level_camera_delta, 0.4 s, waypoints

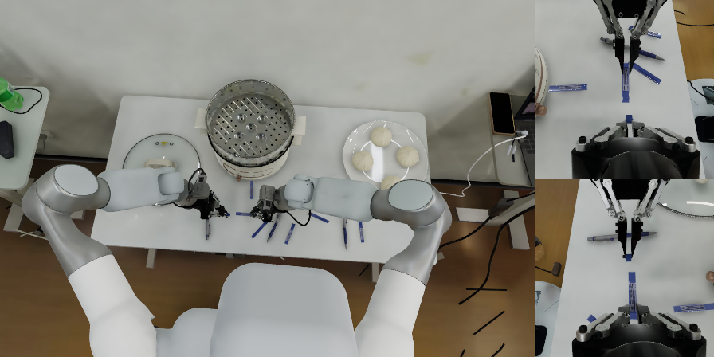R -35 1322 372, -50 87 3, 6 0 100, 10. L -126 1326 373, 50 87 -3, -6 0 -100, 9. Camera 1381, 1 93 35, 100 -1 0

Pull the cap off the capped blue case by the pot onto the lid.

R501500499500500500490 L498499503501500500491
